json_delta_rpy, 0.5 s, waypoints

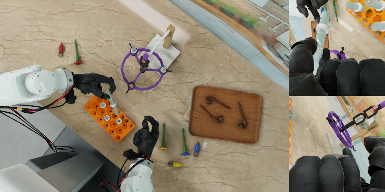R 381 -110 161, 66 67 34, -44 -3 90, 31, tips -31 -114 188, -12 -157 201, -24 -119 109, -11 -114 98, 0 -120 88. L 377 42 214, -8 -98 -19, 62 9 -78, 13, tips -34 141 198, -28 155 190, -32 128 106, -16 126 95, -5 130 83. Camera 352 -123 1292, 9 6 -99, 61 -79 0

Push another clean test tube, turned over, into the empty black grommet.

{"right": {"position": {"x": -0.1, "y": 0.0, "z": -0.2}, "grip": 0.34, "thumb": {"thumb_x": 0.5, "thumb_y": -0.1, "thumb_z": 0.0}, "index": {"index_x": 0.3, "index_y": 0.7, "index_z": -0.3}}, "left": {"position": {"x": 31.9, "y": -48.2, "z": -17.7}, "rotation": {"roll": -2.9, "pitch": 6.2, "yaw": 1.5}, "grip": 0.00, "thumb": {"thumb_x": -0.1, "thumb_y": -0.1, "thumb_z": 0.0}, "index": {"index_x": -0.1, "index_y": 0.2, "index_z": 0.1}}}
